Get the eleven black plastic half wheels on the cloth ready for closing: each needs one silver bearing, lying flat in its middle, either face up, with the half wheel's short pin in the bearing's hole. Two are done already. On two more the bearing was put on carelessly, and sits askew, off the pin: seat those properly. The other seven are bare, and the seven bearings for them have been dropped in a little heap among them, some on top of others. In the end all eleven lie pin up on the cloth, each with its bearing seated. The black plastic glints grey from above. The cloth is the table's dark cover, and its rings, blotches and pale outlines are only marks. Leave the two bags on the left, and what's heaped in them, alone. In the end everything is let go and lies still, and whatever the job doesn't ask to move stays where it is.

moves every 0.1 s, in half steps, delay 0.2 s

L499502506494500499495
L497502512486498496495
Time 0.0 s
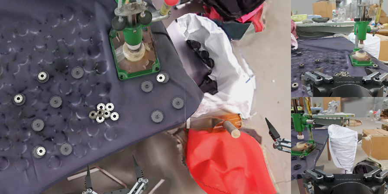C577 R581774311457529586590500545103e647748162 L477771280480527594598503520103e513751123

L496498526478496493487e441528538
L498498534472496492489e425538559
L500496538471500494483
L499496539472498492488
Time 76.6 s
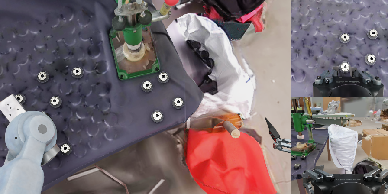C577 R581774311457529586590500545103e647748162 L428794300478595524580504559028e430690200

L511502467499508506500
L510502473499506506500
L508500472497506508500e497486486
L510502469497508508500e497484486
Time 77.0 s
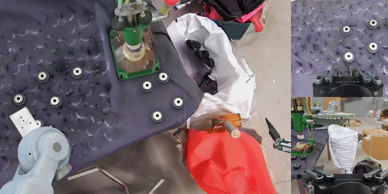C577 R581774311457529586590500545103e647748162 L429793294472593524583511554028e429689195

L505498477499506506500
L504502482499504506500
L502502485499506506500
L506504483499506506500
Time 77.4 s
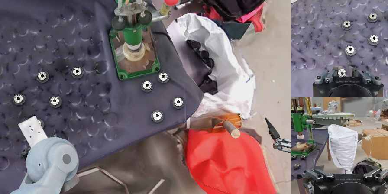C577 R581774311457529586590500545103e647748162 L431793289469592524585516551028e428687193

L503504483499506506500
L504508486497504505500
L501512487
L503508492
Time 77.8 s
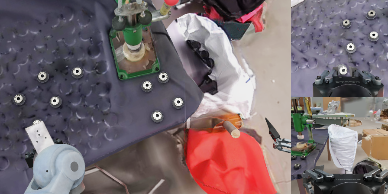C577 R581774311457529586590500545103e647748162 L431794287466591524586520547028e428687192

L502504497
hold
hold
L501508498500502500500
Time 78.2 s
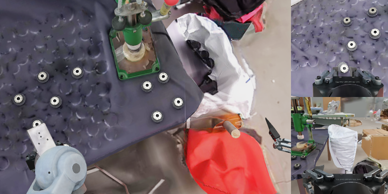C577 R581774311457529586590500545103e647748162 L431795286466591524586520547028e428688192

L501514498
L498516496
L497514498
L498512499
L499510497
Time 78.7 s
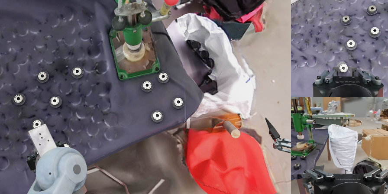C577 R581774311457529586590500545103e647748162 L431797286466591524586520547028e428688192

L499506497
hold
L498502499502500501489
L498502499502500501489
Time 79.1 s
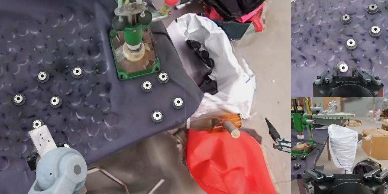C577 R581774311457529586590500545103e647748162 L431798286466591525586520547027e428688193

L502502497500500500492e500492504
Le501492506
hold
hold
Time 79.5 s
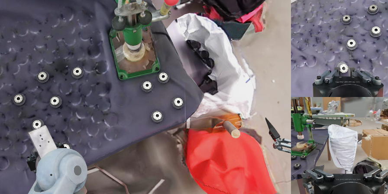C577 R581774311457529586590500545103e647748162 L431798286465590525586520547021e428688193

L501494498500500500506
L503488499
L494488501500500493500
L488490504501500484500
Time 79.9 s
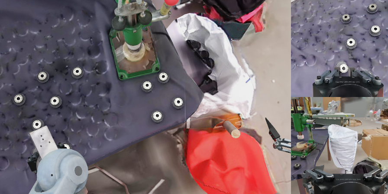C577 R581774311457529586590500545103e647748162 L431798285465591524586520547021e428687192

L479492503504498482500
L481492504504498482500
L485498502502498482500
L487498506504498482500
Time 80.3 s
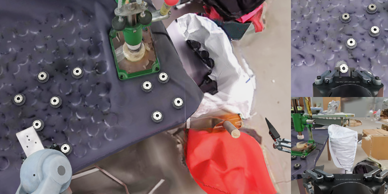C577 R581774311457529586590500545103e647748162 L431797285480595525589506546021e428686188

L488498504504498490500
L487496501e499490502
L496496502e500490507
L497496505
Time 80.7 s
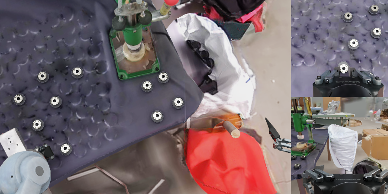C577 R581774311457529586590500545103e647748162 L429798285486595526589500547021e427686185

L499496506
L499496506
L498496503
hold
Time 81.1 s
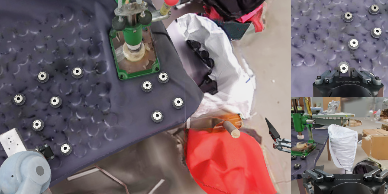C577 R581774311457529586590500545103e647748162 L429797286486595527589500546021e427685186

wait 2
L499502502
hold
L500504500
L500504500
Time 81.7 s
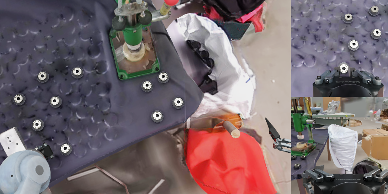C577 R581774311457529586590500545103e647748162 L429797286486595527588500547021e427684186

L500506500
L500506500e501486510
L499506497e500484512
hold
hold
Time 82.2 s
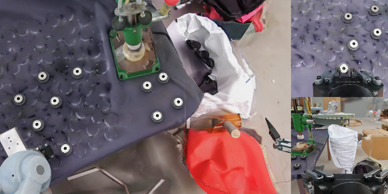C577 R581774311457529586590500545103e647748162 L429798286486595527588500547021e427684187

L500502500
hold
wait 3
L500502500498500499514
L500502500498500499507
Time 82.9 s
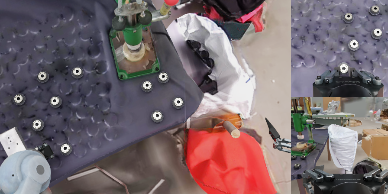C577 R581774311457529586590500545103e647748162 L429798286486595527588500547021e428683188

hold
hold
hold
hold
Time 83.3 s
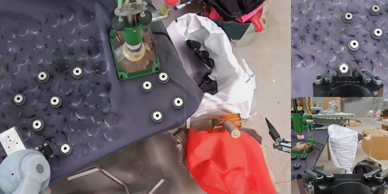C577 R581774311457529586590500545103e647748162 L429798286486595526588500547028e428683188

L500488500
L500478500
L501458498506502501500
L504446493510504504500
L513442468511506505540
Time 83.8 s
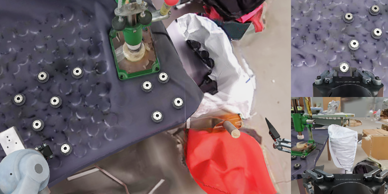C577 R581774311457529586590500545103e647748162 L429795285486595527589500546028e427682184

L524444451511508505540
L524458451508506503540
L521472466506504501540
L514478478506504501534
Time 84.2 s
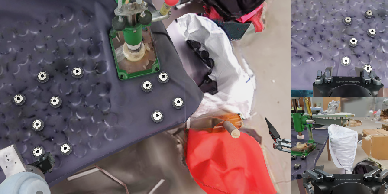C577 R581774311457529586590500545103e647748162 L432785276484593534591500543075e428681169

L510482480504502500521
L506488490502502501508
L504490493503502502500
L505488492505502503500
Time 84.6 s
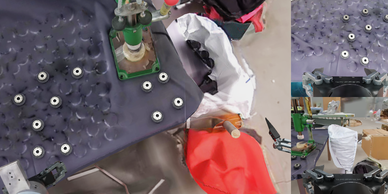C577 R581774311457529586590500545103e647748162 L433782272484592536591500541102e429682162

L506490490506502501500
L505490492506504501500
L504492490
L505492492
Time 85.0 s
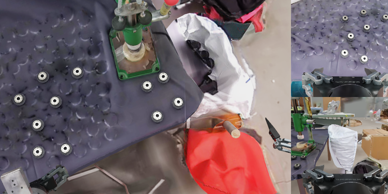C577 R581774311457529586590500545103e647748162 L434781271483590540592500539102e429682158

L504494498
L500494500
L499496502
L499496502
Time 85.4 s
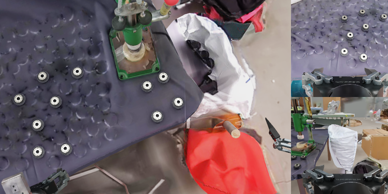C577 R581774311457529586590500545103e647748162 L434780269483590540592500539102e430683156

L499496502
L499496502
hold
hold
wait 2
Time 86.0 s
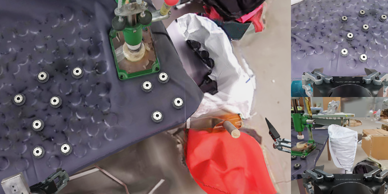C577 R581774311457529586590500545103e647748162 L434780269483590540592500539102e430683156

hold
hold
hold
hold
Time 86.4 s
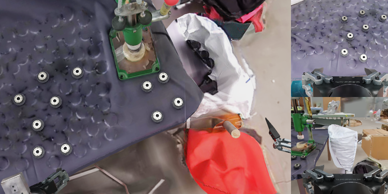C577 R581774311457529586590500545103e647748162 L434780269483590540592500539102e430683155

hold
hold
hold
hold
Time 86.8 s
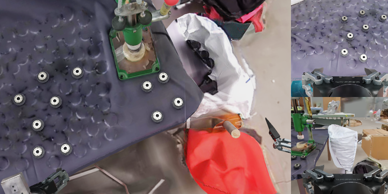C577 R581774311457529586590500545103e647748162 L434780269483590540592500539102e430683155

hold
hold
hold
hold
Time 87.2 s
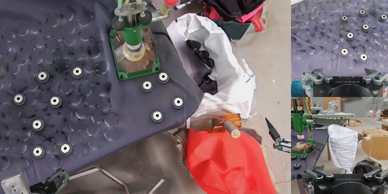C577 R581774311457529586590500545103e647748162 L434780269483590540592500539102e430683155

done
